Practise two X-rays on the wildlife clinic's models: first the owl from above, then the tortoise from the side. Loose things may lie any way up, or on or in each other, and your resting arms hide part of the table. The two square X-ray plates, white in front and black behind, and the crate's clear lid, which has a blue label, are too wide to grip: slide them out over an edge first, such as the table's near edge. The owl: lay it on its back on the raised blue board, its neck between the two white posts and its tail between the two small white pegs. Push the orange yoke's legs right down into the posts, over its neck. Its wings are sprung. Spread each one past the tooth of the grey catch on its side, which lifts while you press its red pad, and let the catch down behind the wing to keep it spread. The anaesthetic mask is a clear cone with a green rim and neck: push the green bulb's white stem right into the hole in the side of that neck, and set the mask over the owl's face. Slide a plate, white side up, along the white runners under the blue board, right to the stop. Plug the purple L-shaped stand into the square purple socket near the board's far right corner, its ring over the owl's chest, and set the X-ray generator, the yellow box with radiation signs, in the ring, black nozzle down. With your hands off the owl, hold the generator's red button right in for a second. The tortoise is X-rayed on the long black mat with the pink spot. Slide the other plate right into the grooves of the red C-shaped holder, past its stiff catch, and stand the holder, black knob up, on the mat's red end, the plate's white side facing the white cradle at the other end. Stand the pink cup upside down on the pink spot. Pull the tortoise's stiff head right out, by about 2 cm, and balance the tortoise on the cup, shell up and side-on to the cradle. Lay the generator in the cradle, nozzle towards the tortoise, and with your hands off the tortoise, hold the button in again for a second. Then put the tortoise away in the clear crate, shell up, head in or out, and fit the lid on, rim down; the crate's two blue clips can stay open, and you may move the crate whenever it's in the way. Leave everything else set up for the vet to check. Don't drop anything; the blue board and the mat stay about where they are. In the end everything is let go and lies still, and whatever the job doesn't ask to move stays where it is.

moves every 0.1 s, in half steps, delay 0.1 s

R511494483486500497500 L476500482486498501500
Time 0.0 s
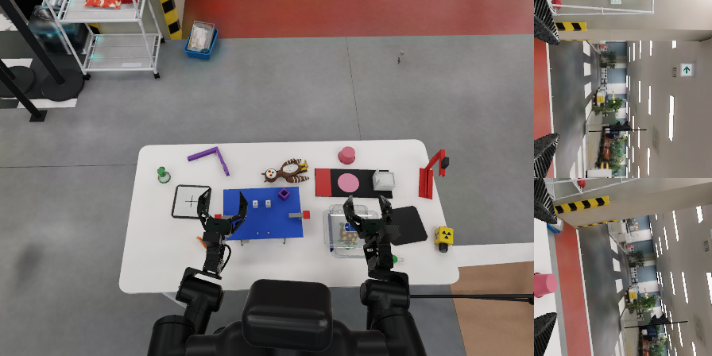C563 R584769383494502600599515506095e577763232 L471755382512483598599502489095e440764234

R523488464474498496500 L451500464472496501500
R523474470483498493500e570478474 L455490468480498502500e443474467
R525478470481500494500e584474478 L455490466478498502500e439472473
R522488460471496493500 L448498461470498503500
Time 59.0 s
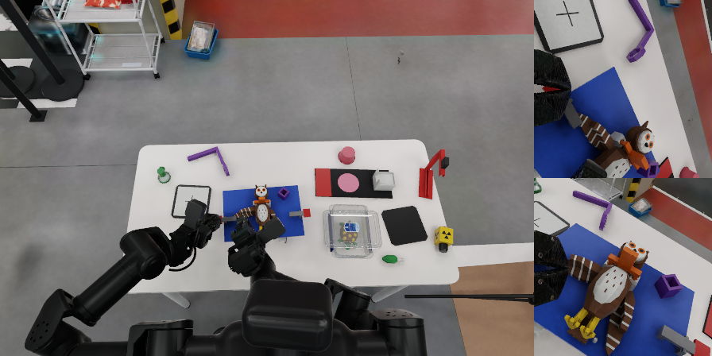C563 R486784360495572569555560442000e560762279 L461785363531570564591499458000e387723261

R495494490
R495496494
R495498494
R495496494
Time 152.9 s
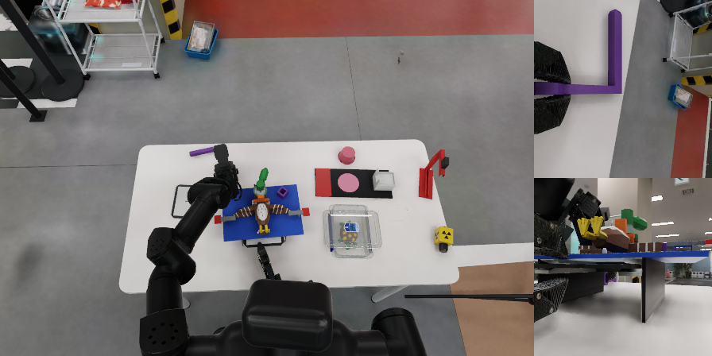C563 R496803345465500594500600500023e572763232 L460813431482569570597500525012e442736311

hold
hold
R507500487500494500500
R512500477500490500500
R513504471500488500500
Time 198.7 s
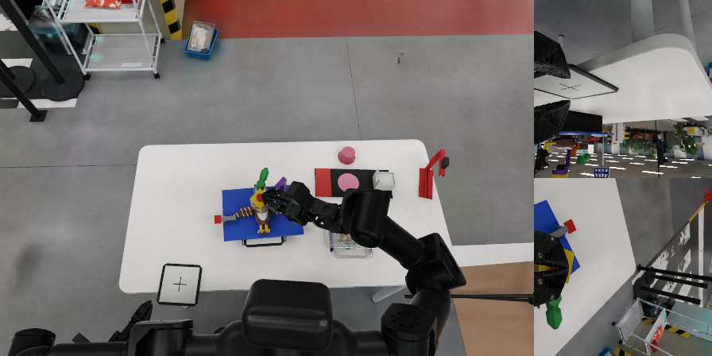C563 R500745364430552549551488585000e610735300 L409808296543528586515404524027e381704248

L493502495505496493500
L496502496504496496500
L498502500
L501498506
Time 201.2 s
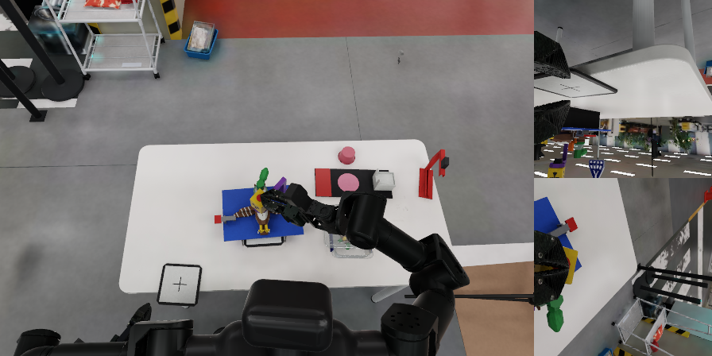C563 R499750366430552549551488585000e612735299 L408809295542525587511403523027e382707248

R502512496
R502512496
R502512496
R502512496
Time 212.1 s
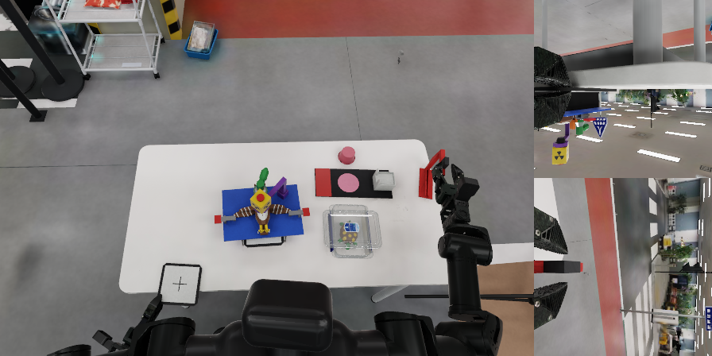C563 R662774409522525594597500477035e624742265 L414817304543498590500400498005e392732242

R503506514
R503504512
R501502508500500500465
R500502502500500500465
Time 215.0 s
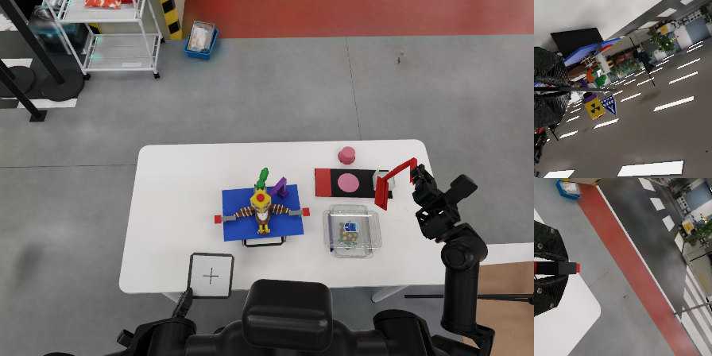C563 R626752391514544589584542466015e618748255 L447780303543479588534414463005e388723237

R449488470498504520490 L545450506519498514497
R433486466498504524490 L557440505523498514497
R464490479499504514490 L531460505515498507497
R460492480499502514490 L533464505515498507497
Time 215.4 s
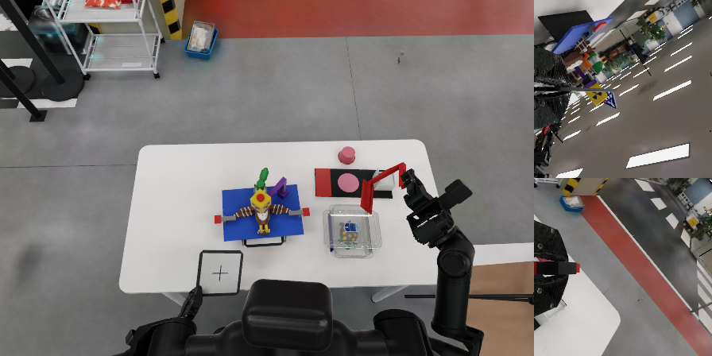C563 R616750386510548587577552463015e613752254 L455773303544474586542421455005e390727235

R449494470498504520490 L545454506521498514497
R432494464498504524490 L555446505524498516497e522526478
R458496478499502514490 L531468505515500509497e514510475
R456498478497502514490 L525474506515498509497
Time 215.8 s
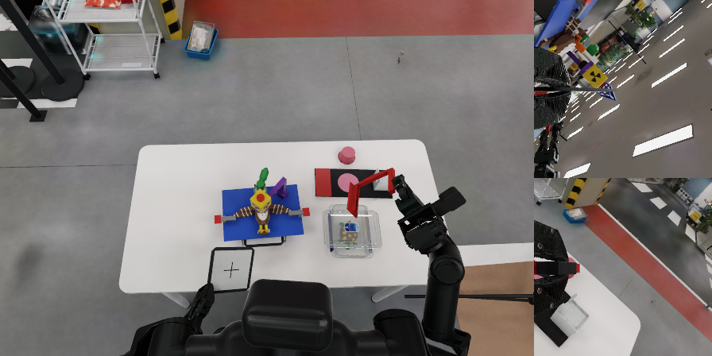C563 R608749381507550586569560460015e608756252 L464765304546469583548430448005e393731233

R447498471496504520490 L541464506519498514497
R429496466496502524490 L551458507524496516497
R458498478499502514490 L527474508515498511497e519510468
R483496491 L531476509517498512497e525512462
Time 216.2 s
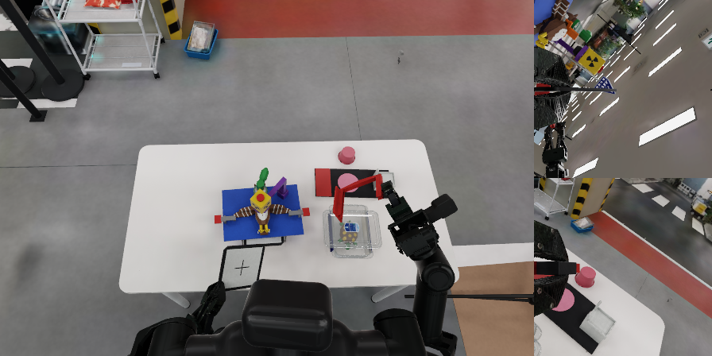C563 R597750375501553585559568456015e602759250 L473760304548465580555441441005e397735229

R500498498e515492491 L547466510524496518497
Re521490492 L543468512524494516497
L543472514522494516497
L556474515524496520497
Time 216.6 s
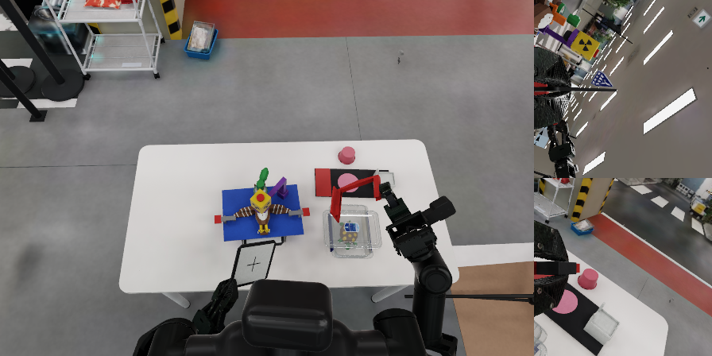C563 R596750374501553585558569456015e602759248 L483756305551460576561454435005e403738223

L543476514522496516497
L544478516524496516497
L558478517526496520497
L542482518522496516497
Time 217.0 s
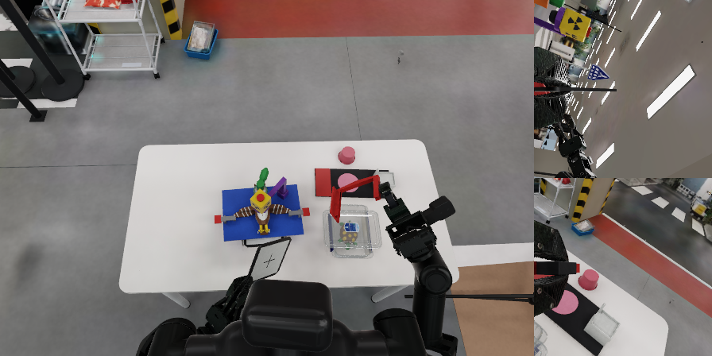C563 R596749374501553585558569457015e602759248 L495752307555456571567472431005e410743219

L540484520522496516497
L556488519526496522497e551532491
Re512494497 L544490518522496516497e548528494
Re512494497 L540492520522494516497
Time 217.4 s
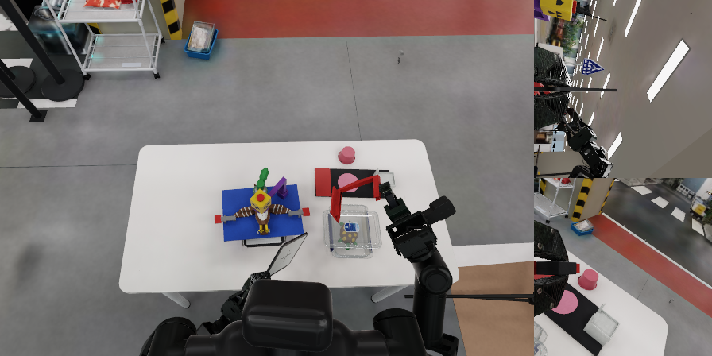C563 R596749374501553585558569457015e602759248 L506750309560453565570490429005e419749218

L556496519526496522497
L542492520520494516497
L542494522520494516497
L556496521526496520497
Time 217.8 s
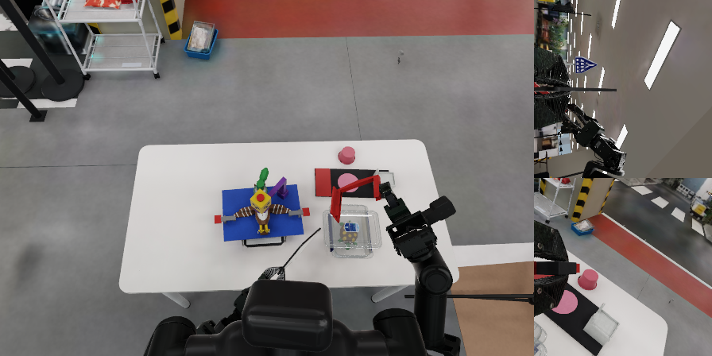C563 R596749374501553585558569457015e603758248 L517750312564452560572508431005e428755219

L542494522522496516497
L540496524520496516497
L554498521524496522497
L542496520520494516497
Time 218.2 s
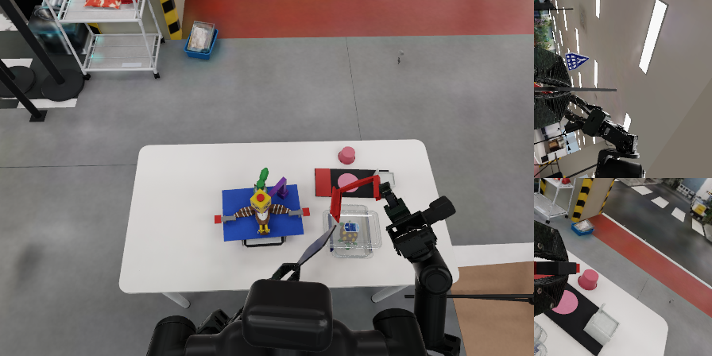C563 R596749374501553585558569457015e604758248 L529750314569452554570527434005e435759222

L540496522520494516497e511516533
L556500523524496520497e508518545
L546494518522498516497
L544494518520496516497
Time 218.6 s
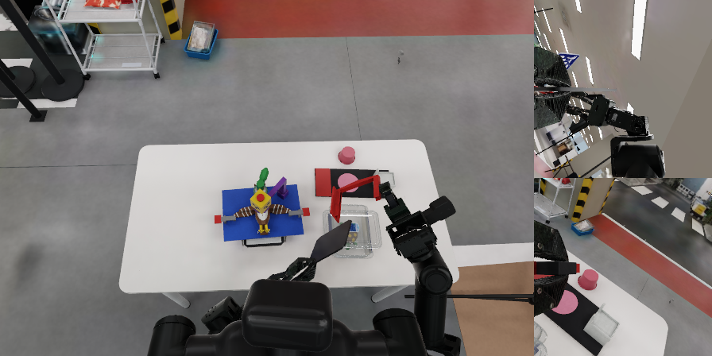C563 R596749374501553585558569457015e604758248 L540749317574453549567544441005e440763229

L548500518520496518497
L542494520519496514497e502512542
L522496516511496509497e483506538
L521500508511500509497
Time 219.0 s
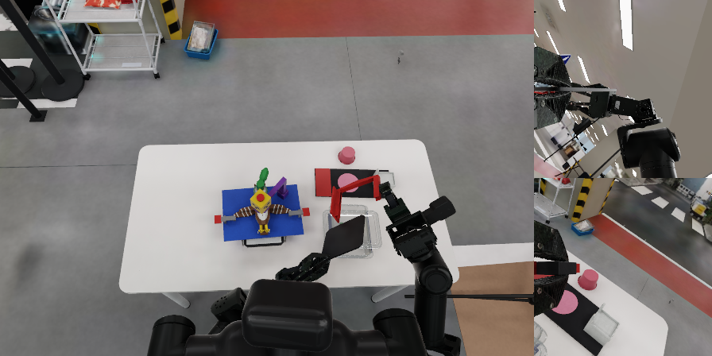C563 R596749374501553585558569457015e604758248 L549749320577455545564556448005e443765234

L523498506511500509497
L519498512511498509497
L515498513509496507497e490502525
L511498511509496507497e485502530
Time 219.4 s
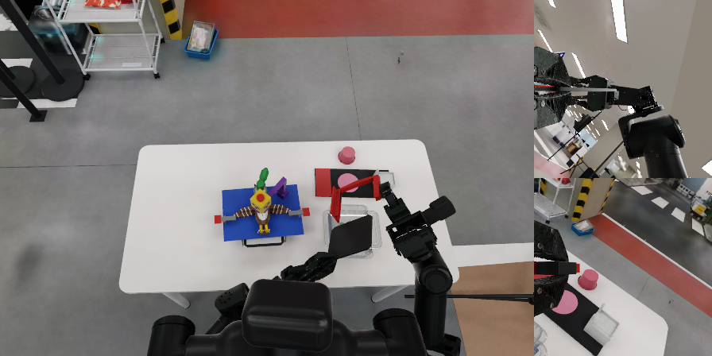C563 R596749374501553585558569457015e604758248 L554749321579456543561563451005e443766238

L512498505509500507497
L511498507507500505497
L509500511507498505497
L507500511507498505497e492500521
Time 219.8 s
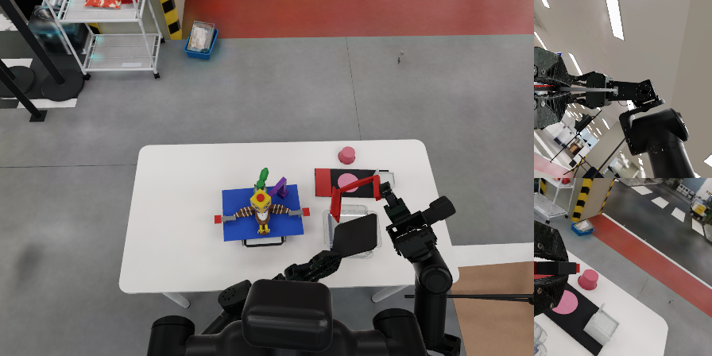C563 R596749374501553585558569457015e604758248 L557749321581457541559567454005e441766242

L503500510504498504497e489500517
L499498506
L494498505
L493500507
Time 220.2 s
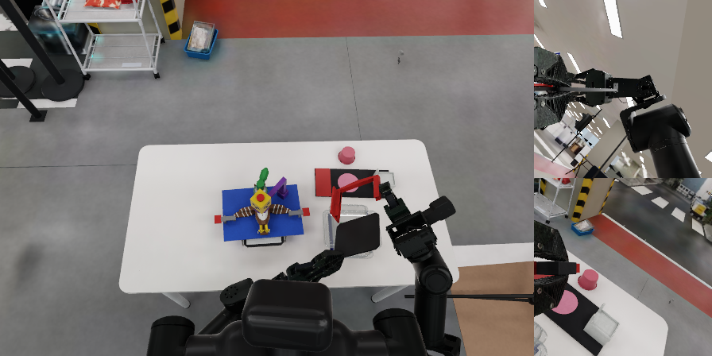C563 R596749374501553585558569457015e604758248 L558749321581458540558568455005e441766244

L495500507
L495500509
L495500507
L496500504
hold
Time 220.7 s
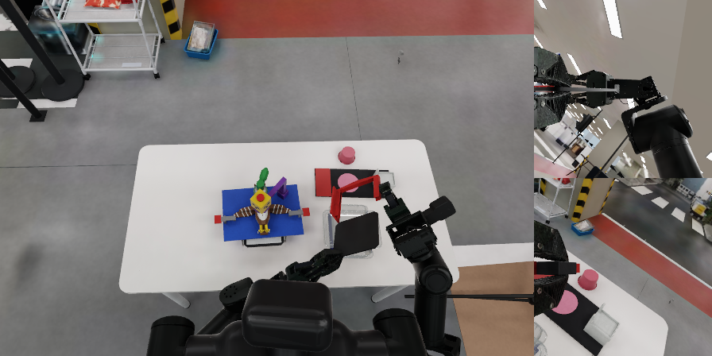C563 R596749374501553585558569457015e604758248 L558749322581458541558569456005e441766245

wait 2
L503504508
L505506516
L508504521500498498497
L508502523
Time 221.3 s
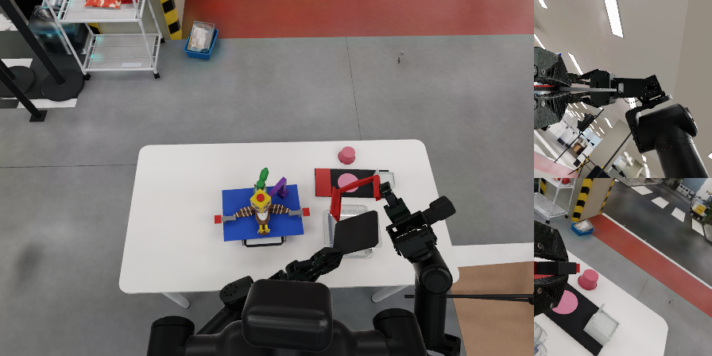C563 R596749374501553585558569457015e604758248 L558750324581458541558569456005e441766246

L508504521e495500537
L506506522e490498543
L508508517
L508510519
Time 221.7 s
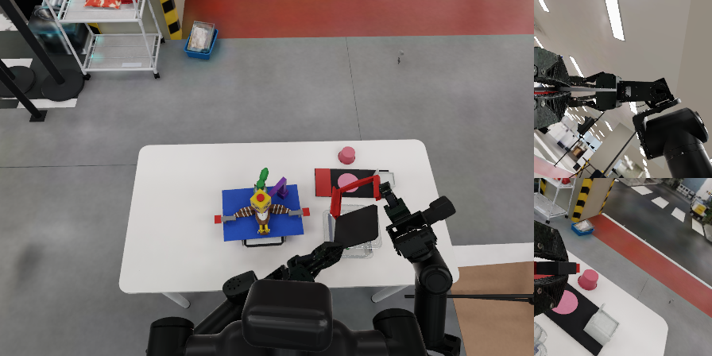C563 R596749374501553585558569457015e604758248 L559751329580457542559568457005e442767252

L508508521
L508506519
L508506517e495496535
L505506516e491496537
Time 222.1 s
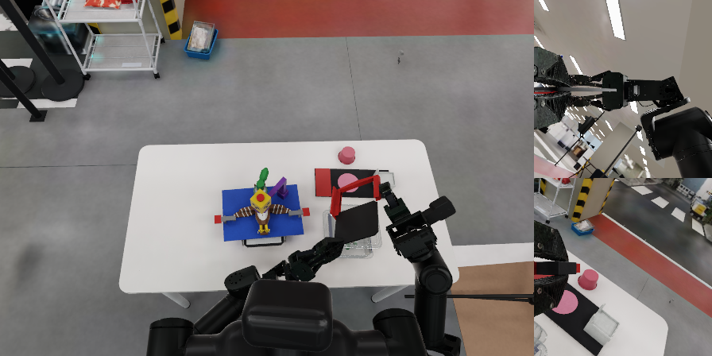C563 R596749374501553585558569457015e604758248 L560753332580458542559569457005e443767255

L505508514
L505508512
L505508514
L505506516
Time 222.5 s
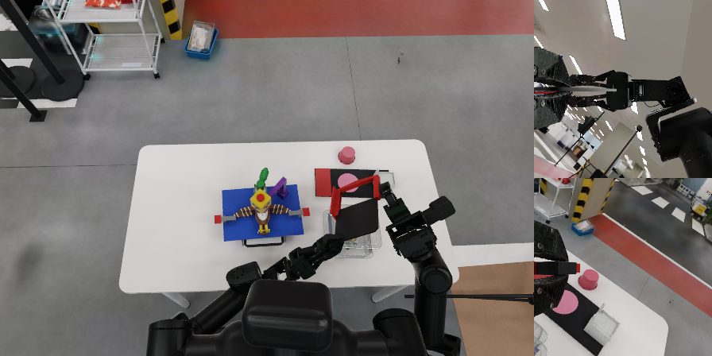C563 R596749374501553585558569457015e604758248 L561754335580457542559569457005e442766261

L503504510e494496525
L502502504e490496519
hold
hold
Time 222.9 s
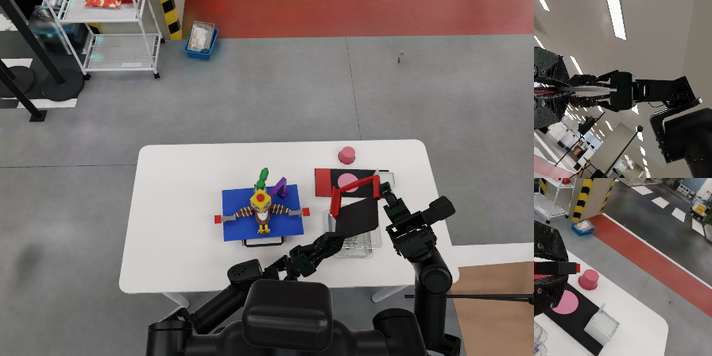C563 R596749374501553585558569457015e604758248 L561754337580457542559568457005e442766264

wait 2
L504508518
L507516535
L510520545
L510520545
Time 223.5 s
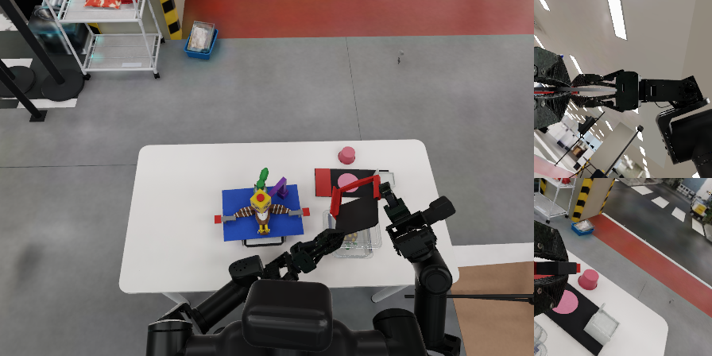C563 R596749374501553585558569457015e604758248 L562756341580457541559568457005e444765268

L510520545e516484561
L510518543e514482561
L509514531
L506512526
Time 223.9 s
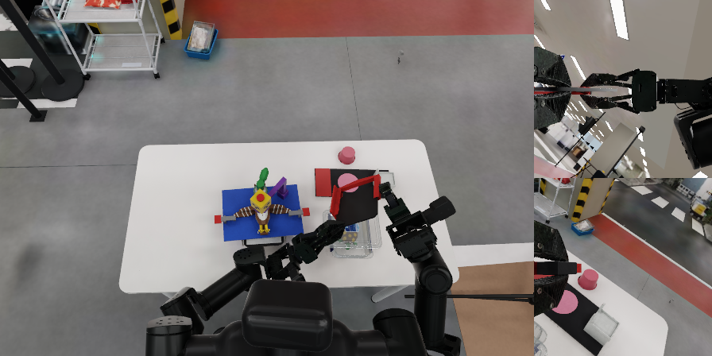C563 R596749374501553585558569456015e604758248 L564760349580457541559568457005e447763277

L504510524
L504510524
L504508522e507486533
L503506514e501486530
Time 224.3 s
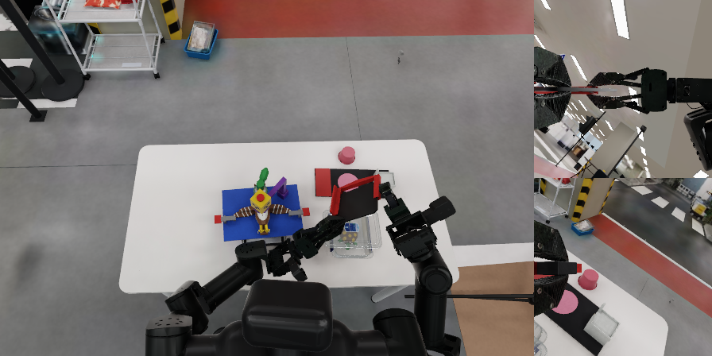C563 R596749374501553585558569456015e604758248 L565761353580457541559568456005e450761282

L503506512
L503504510
L501504512
L501504512
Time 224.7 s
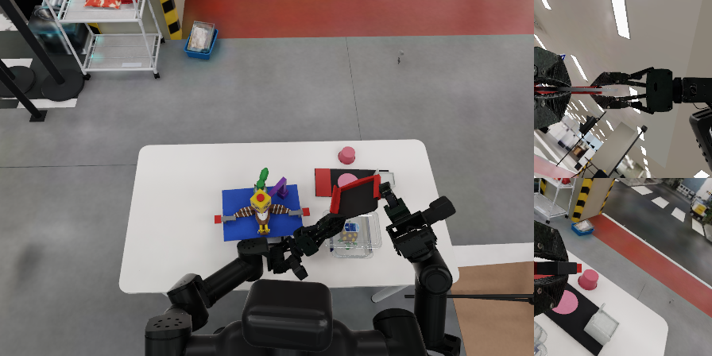C563 R596749374501553585558569457015e604758248 L565762355581457541558569457005e451760286

L501504512
L503504512e506488524
L501504508e502488520
L500502504
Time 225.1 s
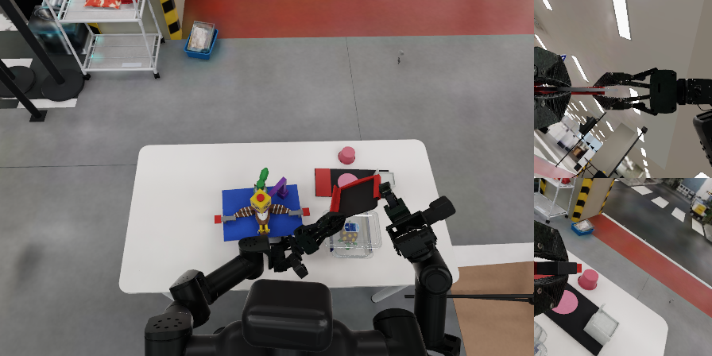C563 R596749374501553585558569456015e604758248 L566763356580457541559568456005e452758288

hold
hold
hold
L500500498500502500515
L497498494500502500515
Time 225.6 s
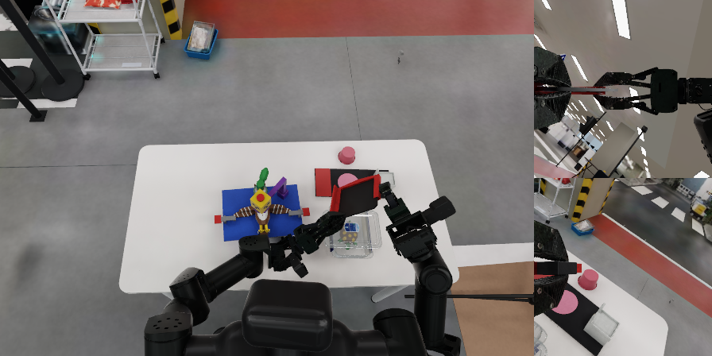C563 R596749374501553585558569457015e604758248 L566763357580457541559568457005e451758289

L498498496502500500512
L500500498500500500505
L478514484
L453524468
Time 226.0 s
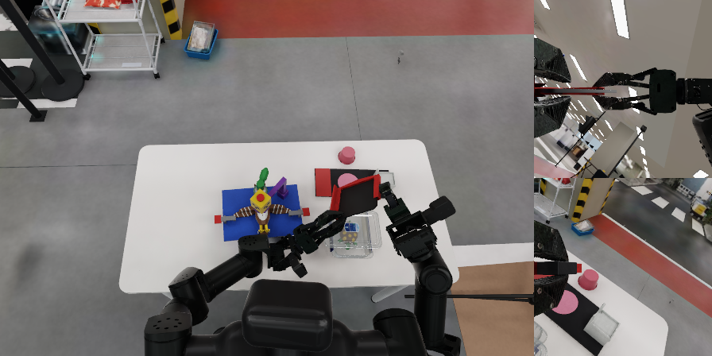C563 R596749374501553585558569457015e604758248 L565763356581457541558569457017e450758289

L449528466
L449516465499500506500e432500476
L444506459499498510500e413494468
L438508457497498512500
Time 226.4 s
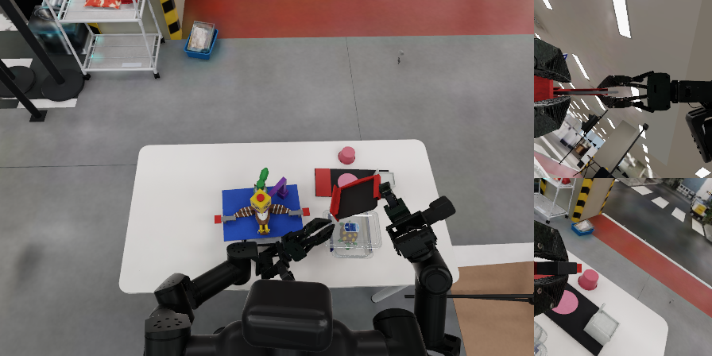C563 R596749374501553585558569457015e604758248 L554766351581460542557570457017e439758284

R487494515501496492490 L442502455495498512500
R475488530504492482490 L438494457495498514500
R467484537506490477490 L436490458495496514500
R476490524505492486490 L457492472497498508500
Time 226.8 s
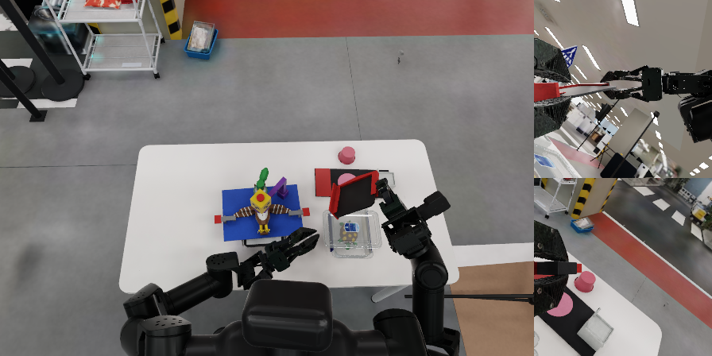C563 R594748377502552586563566459015e605758250 L544767343584469544551574456017e422755276

R476490524505492488490 L459494472497498508500
R475488530504492482490 L447494469497496514500
R465484537506490479490 L434494460496496518500
R476488526505494486490 L457492472497498510500
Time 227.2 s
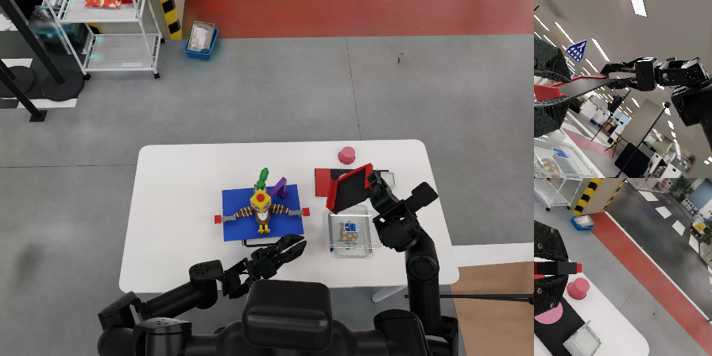C563 R588746384504548588574557465015e606757257 L532767337586479547544578455017e408748268

R476494524503494486490 L459492472497498510500
R473496531504492482490 L447496469495498514500
R467494537506490479490 L436494462495498516500
R478496524503492486490 L459494474497498510500
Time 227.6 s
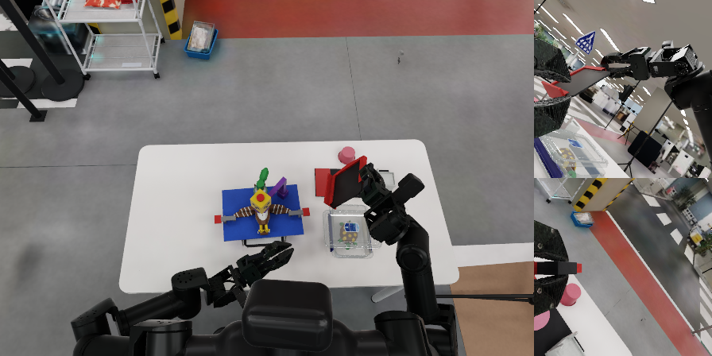C563 R583745389505544589582549471015e607756263 L521766331586489549537581454017e397739263

R471508533504490482490 L485496485
R462516546507488471490 L498498496
R465518533504490480490
R468526529505492484490
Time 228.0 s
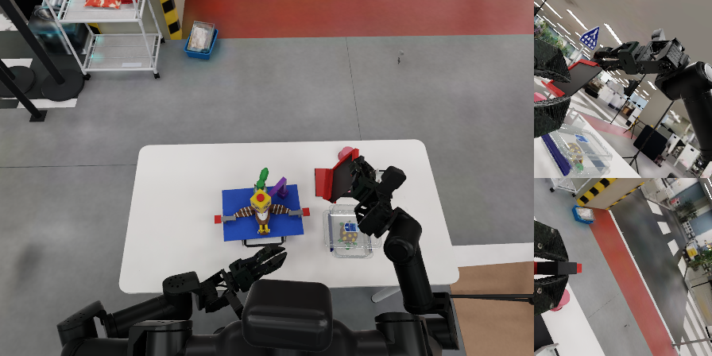C563 R577746396505540591591536479015e608754269 L518765328587492550534581453017e393734260

R471538537506492477490
R463546535504490478490
R465544535504490480490
R467548537504490480490
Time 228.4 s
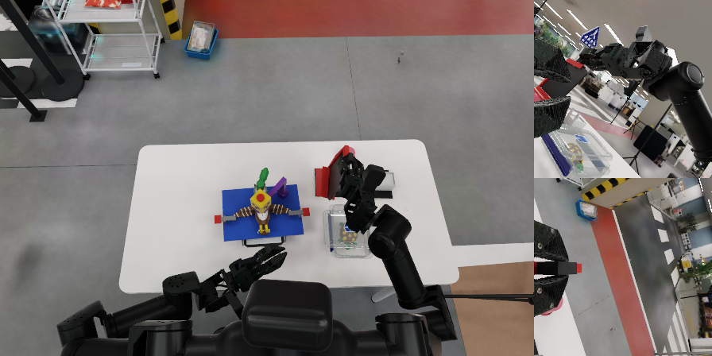C563 R571753403505535593596523486015e607754272 L518765328586492550534581453017e393734260

R469548533504492480490
R480530520503494488490
R482524518503496490490
R486520521503496488490
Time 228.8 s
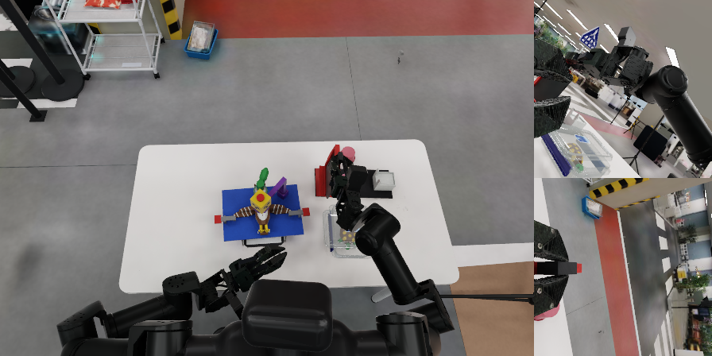C563 R565761409504532595599511491015e605754275 L518765328586492550534581453017e393734260

R482524518501496490490
R487516515503496492490
R489514513503496494490
R493512511
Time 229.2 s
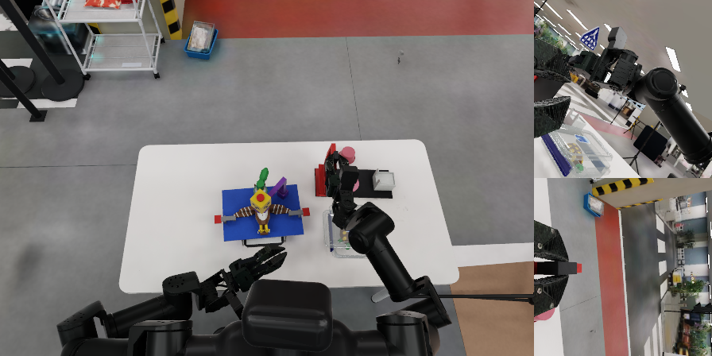C563 R563765412504530595600504495015e604754277 L518765328586492550535581453017e393734260

R493508509502500496490
R493506509502498496490
R491508509502498496490
R495508511
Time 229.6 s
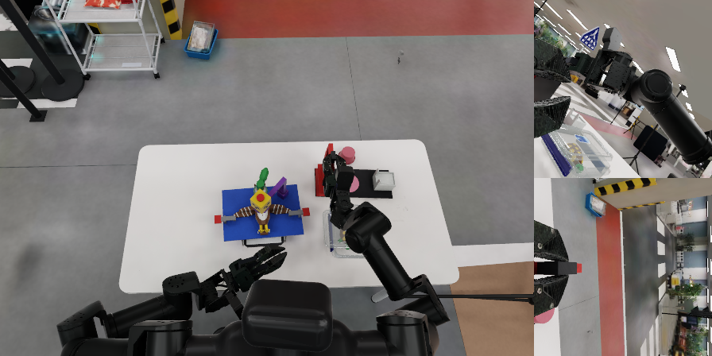C563 R561768413503530595600501496015e603754278 L518765328586492550535581453017e393734260

R497502506
hold
R500496502
R500496502
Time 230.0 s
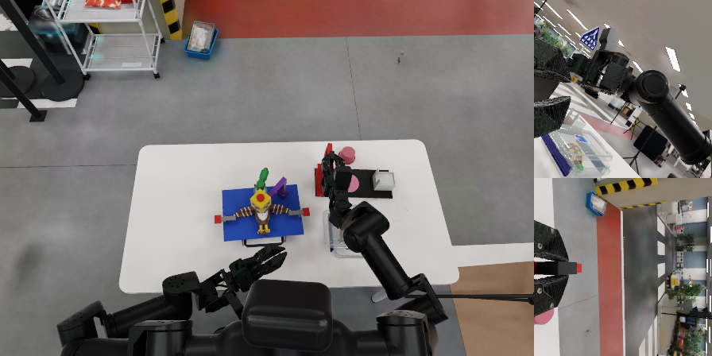C563 R561769414504530595600500496015e603754279 L518765328586492550535581453017e393734260

R500496502
hold
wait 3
R498508502500498498490
R496516504
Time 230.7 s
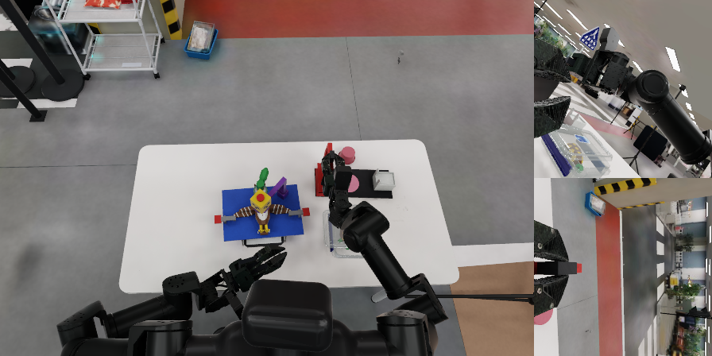C563 R560768414503529596600500496015e603754279 L518765328586492550535581453017e393734260

R496514502498498498490
R498512500
R498512500
R500518500
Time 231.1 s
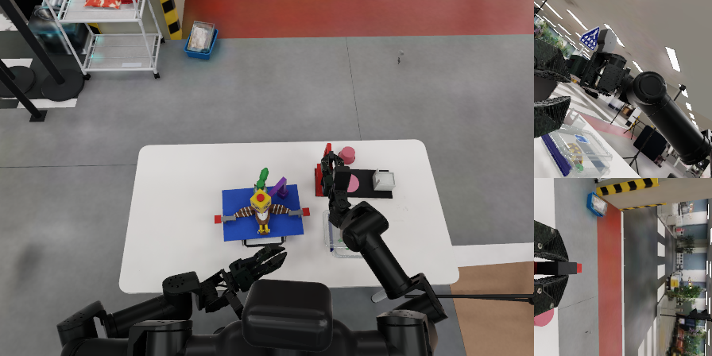C563 R560770415503529596600499497015e602754279 L518765328586492550535581453017e393734260

R498518498
R498514498
R498510498
R500510498
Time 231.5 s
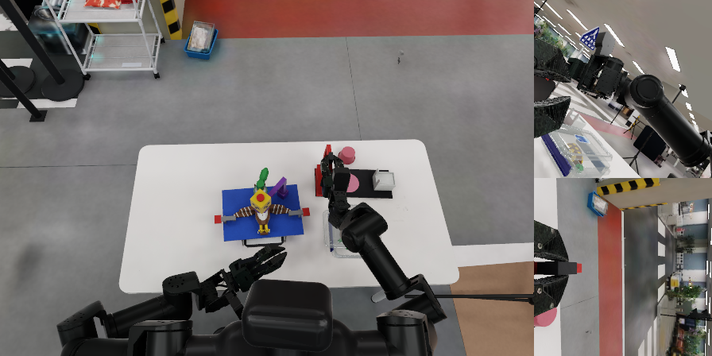C563 R560773415503530595600499497015e602754279 L518765328586492550535581453017e393734260

R500510498
R498510498
R498510496
R498510496498500500516
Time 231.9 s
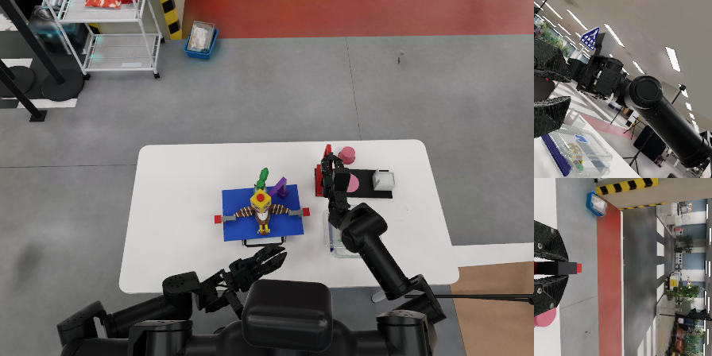C563 R560773415503529596600500497015e602754279 L518765328586492550535581453017e393734260

R498510496498500500516
R498508496498500500514
R500508496498500500506
R500508498
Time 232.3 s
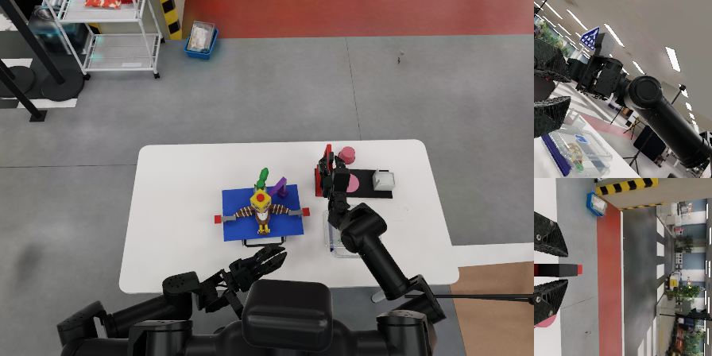C563 R560773415503529596600500497029e602755279 L518765328586492550535581453017e393734260

R500506498
hold
hold
hold
